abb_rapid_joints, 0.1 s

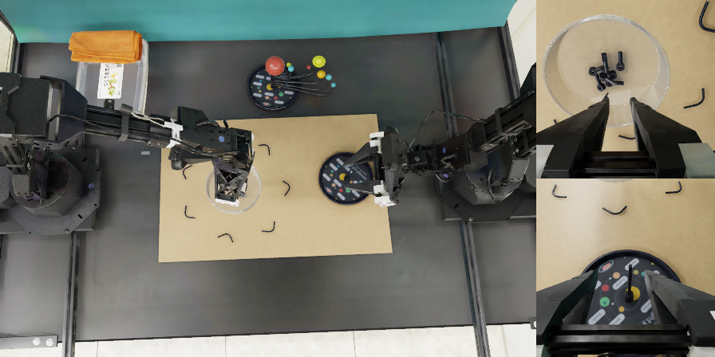R joints -2 0 80 -1 -49 1, 6 -178 54, 1 86 -51, 100 -2 -1, 41. L joints 0 17 15 1 57 -166, 6 63 62, 0 -1 -100, 97 -24 1, 17. Camera -303 -6 1066, 29 0 -96, -3 -100 -1
T_ROB_R: MoveAbsJ [-2.3,0.1,79.5,-1.4,-48.9,1.3], vmax, fine, tool0;
T_ROB_R: g_MoveTo 40.5;
T_ROB_L: MoveAbsJ [0.3,17.3,14.7,0.5,57.4,-165.6], vmax, fine, tool0;
T_ROB_L: g_MoveTo 17.5;

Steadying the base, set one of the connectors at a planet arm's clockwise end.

T_ROB_R: MoveAbsJ [-2.3,0.1,79.5,-1.5,-48.9,1.3], vmax, fine, tool0;
T_ROB_R: g_MoveTo 34.8;
T_ROB_L: MoveAbsJ [0.3,17.3,14.7,0.5,57.5,-165.4], vmax, fine, tool0;
T_ROB_L: g_MoveTo 16.6;
